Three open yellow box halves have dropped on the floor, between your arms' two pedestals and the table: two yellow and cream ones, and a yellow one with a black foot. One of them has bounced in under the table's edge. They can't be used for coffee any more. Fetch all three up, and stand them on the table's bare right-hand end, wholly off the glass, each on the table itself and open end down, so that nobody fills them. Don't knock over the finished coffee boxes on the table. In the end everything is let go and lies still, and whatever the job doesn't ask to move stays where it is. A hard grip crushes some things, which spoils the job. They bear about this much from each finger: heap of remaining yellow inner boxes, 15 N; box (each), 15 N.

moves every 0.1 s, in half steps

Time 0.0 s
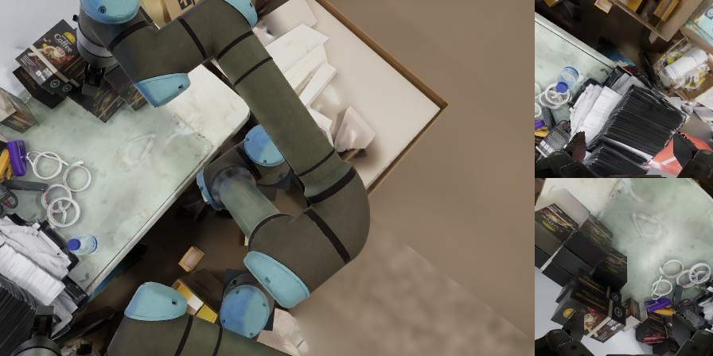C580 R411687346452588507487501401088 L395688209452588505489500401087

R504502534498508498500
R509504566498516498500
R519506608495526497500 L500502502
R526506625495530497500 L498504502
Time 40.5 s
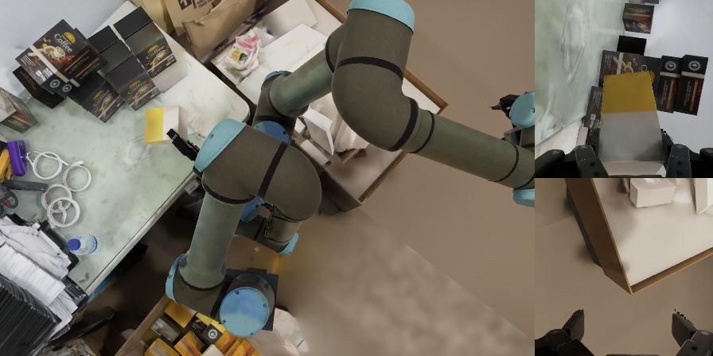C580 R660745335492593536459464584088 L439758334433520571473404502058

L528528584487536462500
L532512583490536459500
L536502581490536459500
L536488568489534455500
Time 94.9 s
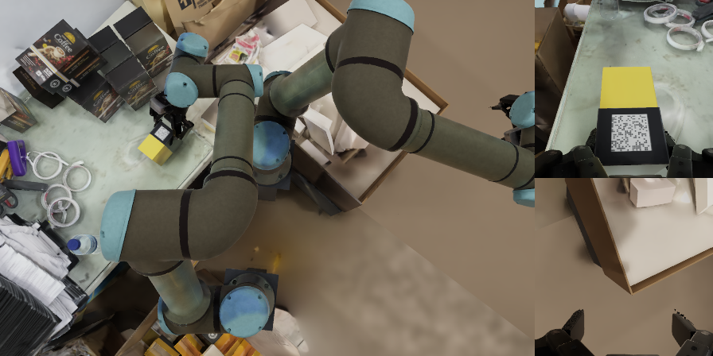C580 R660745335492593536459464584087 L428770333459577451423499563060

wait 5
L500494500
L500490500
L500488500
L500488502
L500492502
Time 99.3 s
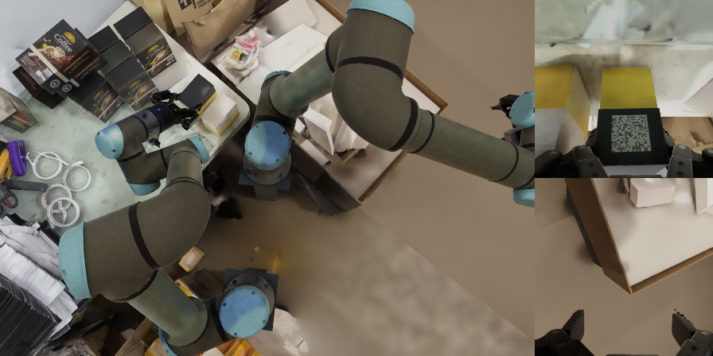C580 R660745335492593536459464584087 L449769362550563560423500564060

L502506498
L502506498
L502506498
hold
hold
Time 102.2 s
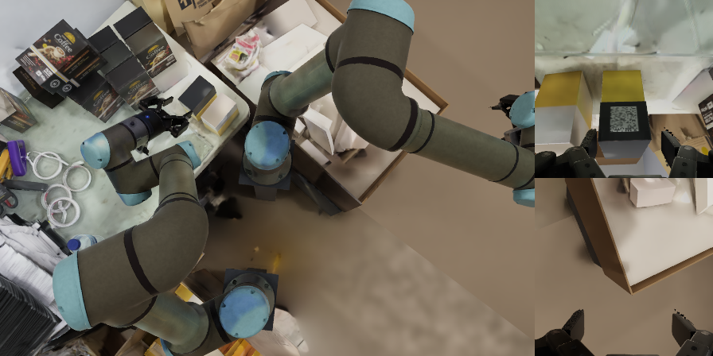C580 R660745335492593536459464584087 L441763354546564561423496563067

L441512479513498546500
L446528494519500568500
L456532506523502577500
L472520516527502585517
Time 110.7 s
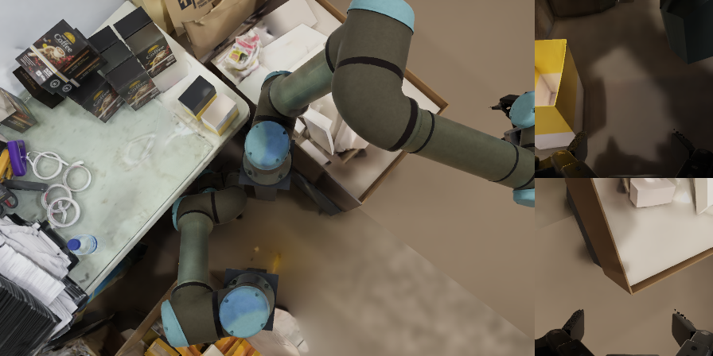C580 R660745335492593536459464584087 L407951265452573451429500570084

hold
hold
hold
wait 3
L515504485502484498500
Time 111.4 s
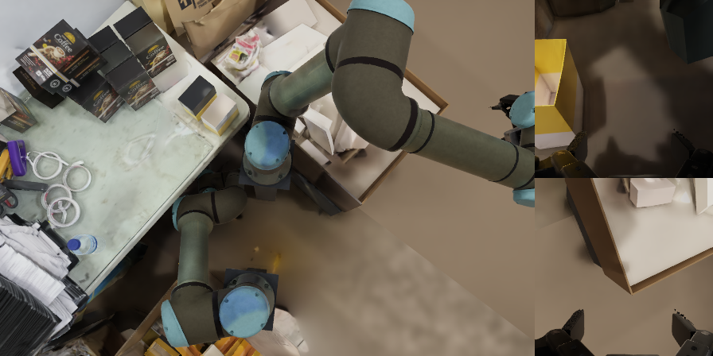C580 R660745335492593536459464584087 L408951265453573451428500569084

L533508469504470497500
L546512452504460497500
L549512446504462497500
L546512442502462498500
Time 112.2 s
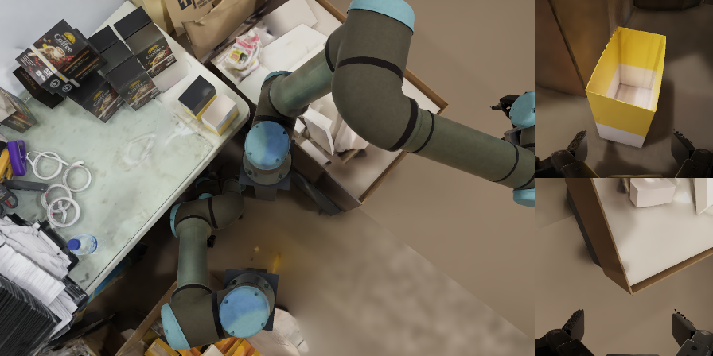C580 R660745335492593536459464584087 L421954249475575438407500537084

L499506465498504500500
L487508474500510500500
L480506483500510500500
L475504497500510500500
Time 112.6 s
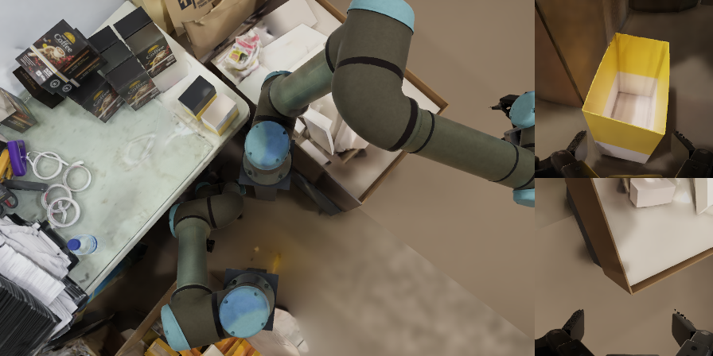C580 R660745335492593536459464584087 L418955245472575440409500542084

L476502503500508500500
L475502509502506500500
L474502513502504500500
L475500509
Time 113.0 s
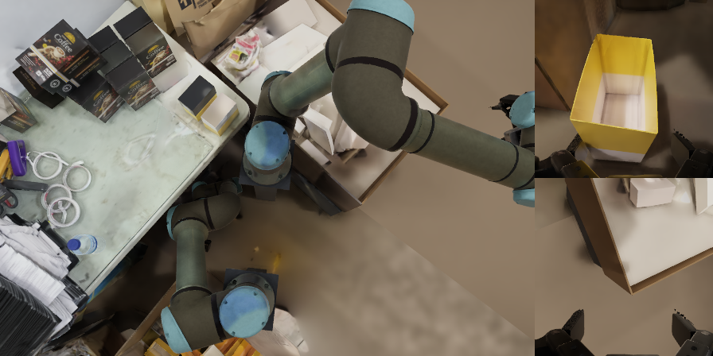C580 R660745335492593536459464584087 L415955247470575441411500545084

L476500511
L488500500
L495502497
L501500494
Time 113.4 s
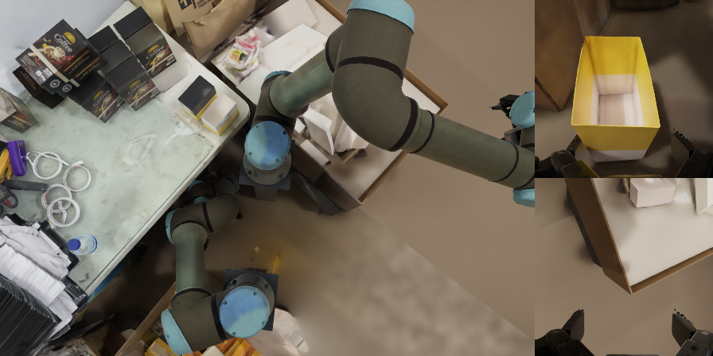C580 R660745335492593536459464584087 L412955248470575441411500545084

hold
L501500496
hold
hold
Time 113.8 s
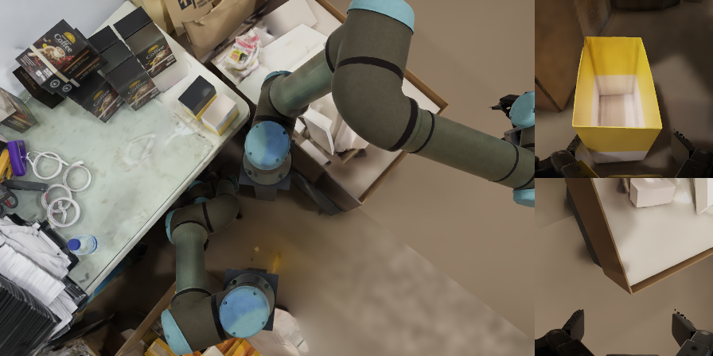C580 R660745335492593536459464584087 L412955248470575441411500546084

hold
hold
L507500495500496500500
L514500487500490500500
L513500485500490500493
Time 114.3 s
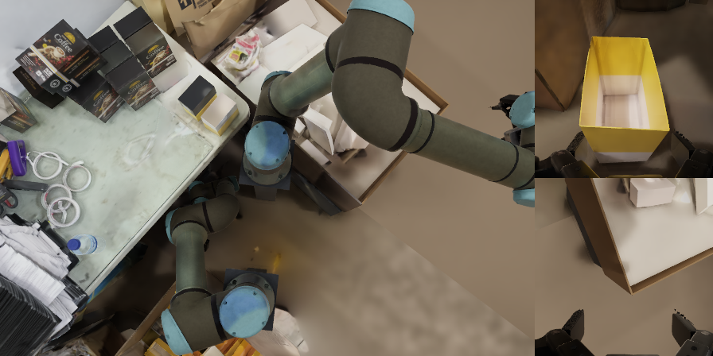C580 R660745335492593536459464584087 L413955247472575440410500543084

L508500490500494500493
L503500495500498500474
L502500500500498500480
L502500500500500500482
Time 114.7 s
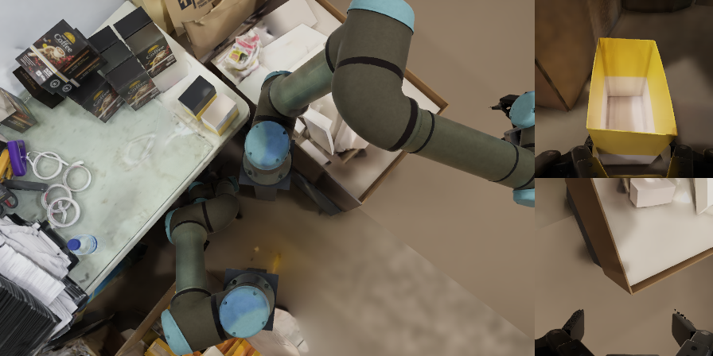C580 R660745335492593536459464584087 L413955246473575440409500541060

hold
L503502495
hold
hold
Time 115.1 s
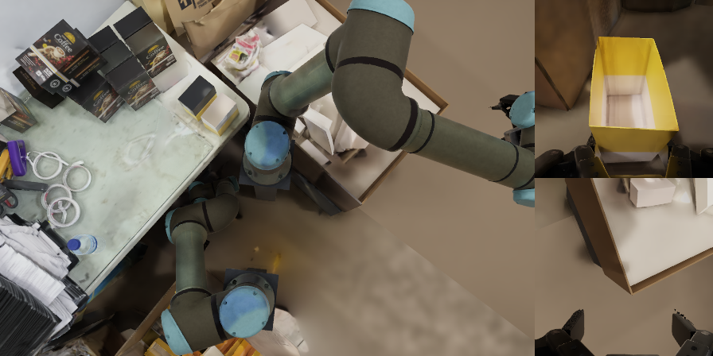C580 R660745335492593536459464584087 L414955246473575440409500541059

L501500496
L501500496
hold
hold
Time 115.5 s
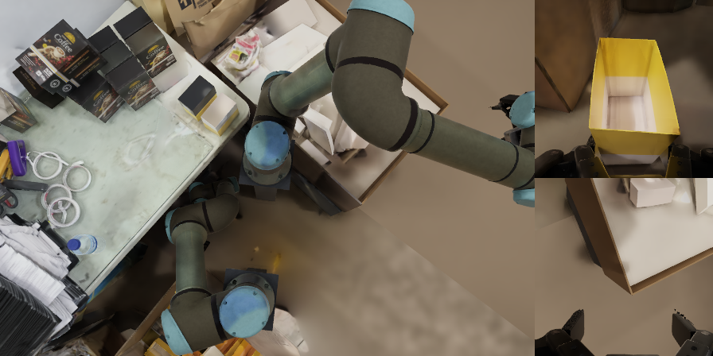C580 R660745335492593536459464584087 L414955245473575440409500541059

L498496502
L498492502
L500488502
L500488500
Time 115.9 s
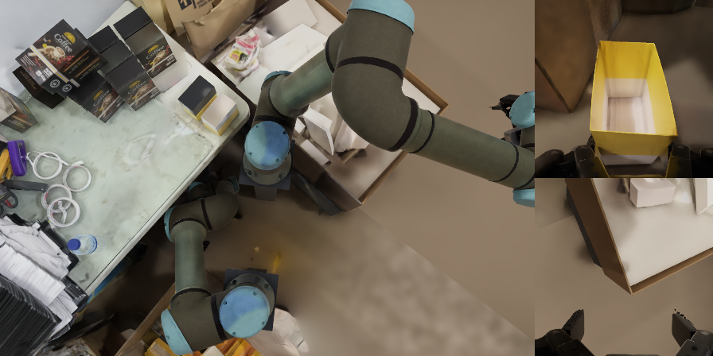C580 R660745335492593536459464584087 L414954246473575440409500541059

L500492500
hold
hold
hold
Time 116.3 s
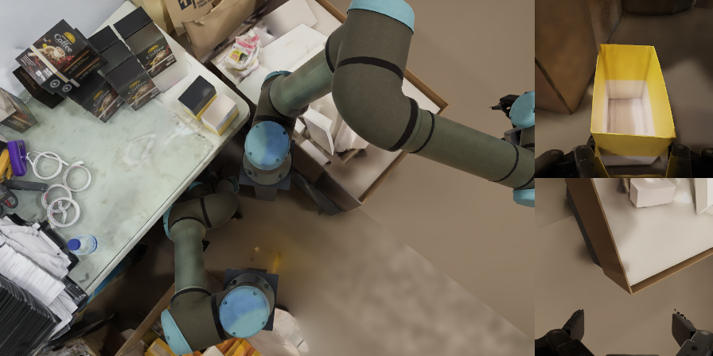C580 R660745335492593536459464584087 L414953246473575440409500541059

L500500502500500500513
L498500502500500500513
L498500502500500500513
hold
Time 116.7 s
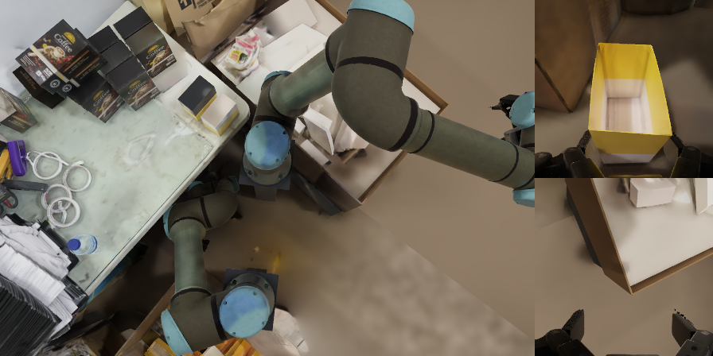C580 R660745335492593536459464584087 L414953246473575440409500541072

L501500496
hold
hold
hold
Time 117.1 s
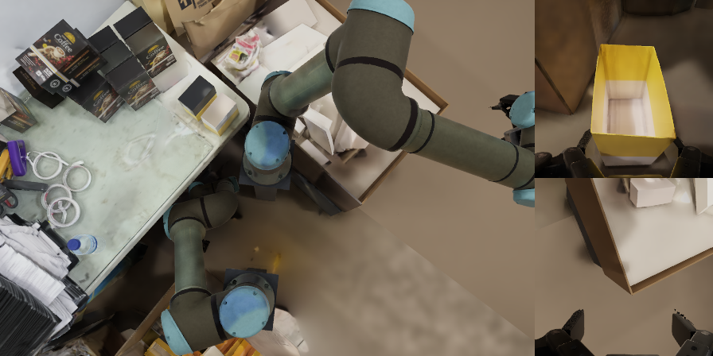C580 R660745335492593536459464584087 L414953246473575440409500541072

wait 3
L500500498
L497500496
L498500498500500500486
L498500500500498500485
L500500502500498500486
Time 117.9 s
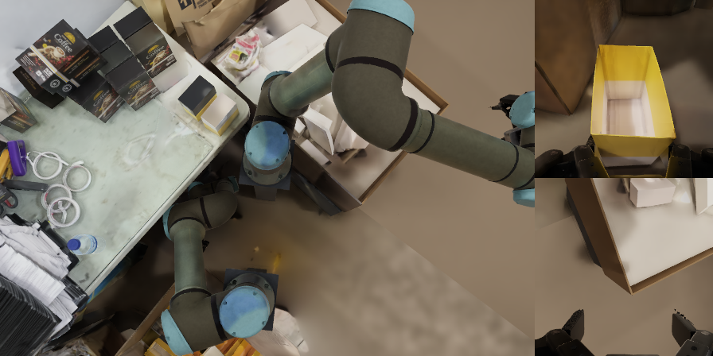C580 R660745335492593536459464584087 L413953246473575440409500541058

hold
hold
hold
hold
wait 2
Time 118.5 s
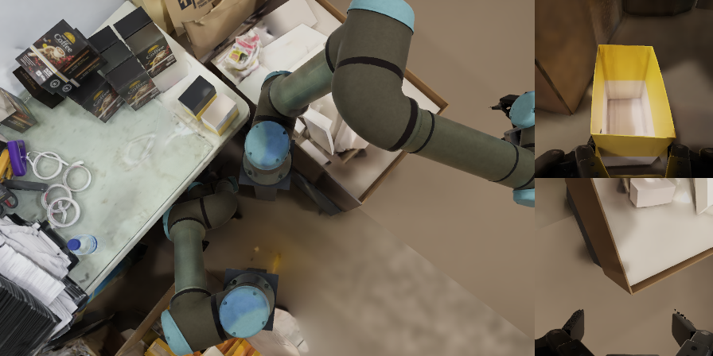C580 R660745335492593536459464584087 L414953245473575440409500540058

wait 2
L500496500
L500492500
L498488502
L497486507
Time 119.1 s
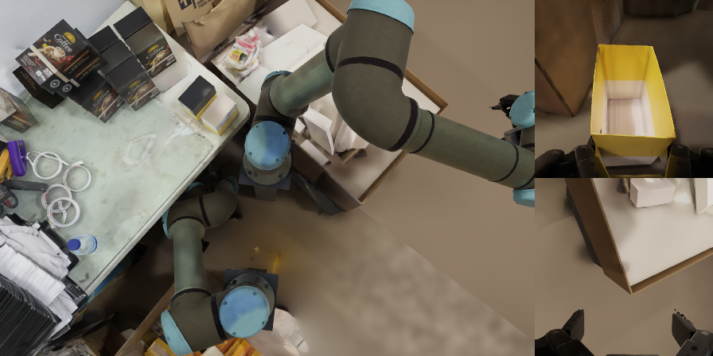C580 R660745335492593536459464584087 L414952245474575439409500540058

L497490505
L499494504
L499498504
L499498504
L497498505
L497498505
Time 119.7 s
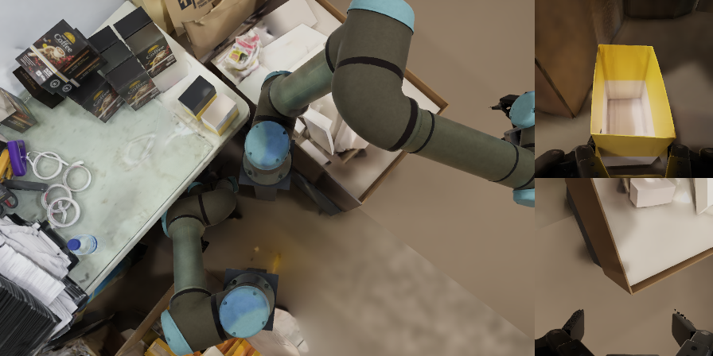C580 R660745335492593536459464584087 L414951245474575439408500540058

L497500505
L498500502
hold
L501500494
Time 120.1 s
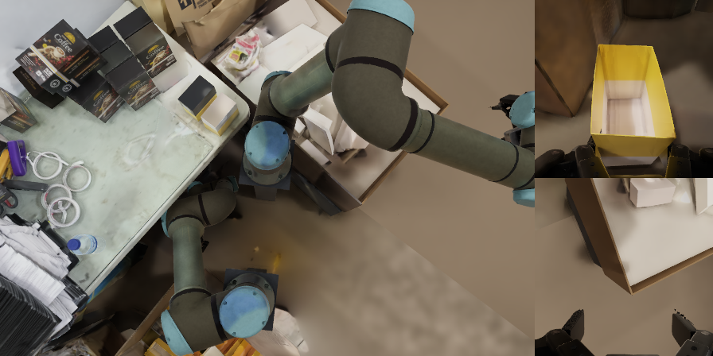C580 R660745335492593536459464584087 L414951245473575440409500540058

hold
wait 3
L486490480493508507500
L470482461486516513500
L460472449479522518500
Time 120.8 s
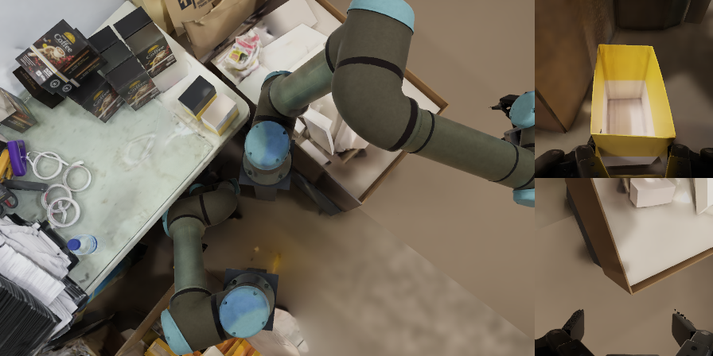C580 R660745335492593536459464584087 L410949241466570438411498546058

L458468451479522520500
L459462455479526520500
L458460459479528520500
L461456465478532521500
